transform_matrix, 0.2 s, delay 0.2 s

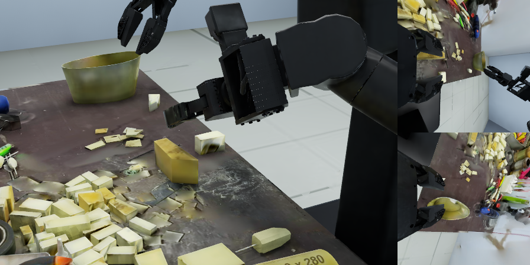R 236 -398 128, 51 5 -86, 30 -95 13, 45. L 245 -42 98, 3 -83 -56, -100 -2 -1, 61. Camera 598 722 468, -39 -82 -43, -90 43 0
right matrix: 0.804 0.299 0.514 0.236 0.320 -0.946 0.049 -0.398 0.501 0.125 -0.856 0.128; gripper: 0.045
left matrix: 0.001 -1.000 0.027 0.245 -0.562 -0.023 -0.827 -0.042 0.827 -0.014 -0.562 0.098; gripper: 0.061

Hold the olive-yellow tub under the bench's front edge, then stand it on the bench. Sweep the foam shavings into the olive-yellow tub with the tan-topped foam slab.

right matrix: 0.803 0.298 0.515 0.236 0.320 -0.946 0.049 -0.398 0.502 0.126 -0.856 0.128
left matrix: 0.021 -0.999 0.047 0.269 -0.526 -0.051 -0.849 -0.021 0.850 -0.006 -0.527 0.096; gripper: 0.062
